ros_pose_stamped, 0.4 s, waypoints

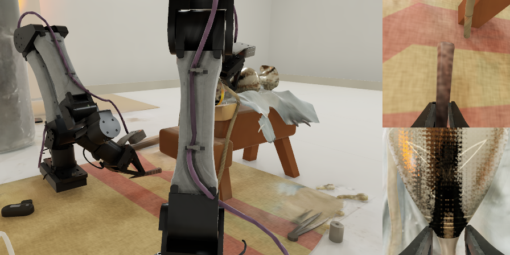R 366 8 289, 56 20 -80, 6 -98 -20, 25. L 156 139 50, 72 -17 -67, 3 -96 28, 9. Camera -232 -592 388, 60 76 -25, 79 -62 0
right_pose: {position: {x: 0.3661, y: 0.0084, z: 0.2888}, orientation: {x: -0.950, y: 0.000, z: -0.294, w: 0.107}}
right_gripper: {position: 0.0254}
left_pose: {position: {x: 0.1555, y: 0.1391, z: 0.0501}, orientation: {x: 0.911, y: 0.068, z: 0.387, w: 0.125}}
left_gripper: {position: 0.0094}

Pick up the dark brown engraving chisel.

right_pose: {position: {x: 0.3659, y: 0.0121, z: 0.2889}, orientation: {x: -0.940, y: 0.015, z: -0.278, w: 0.195}}
right_gripper: {position: 0.0000}
left_pose: {position: {x: 0.1496, y: 0.1611, z: 0.0683}, orientation: {x: 0.901, y: 0.076, z: 0.414, w: 0.104}}
left_gripper: {position: 0.0000}
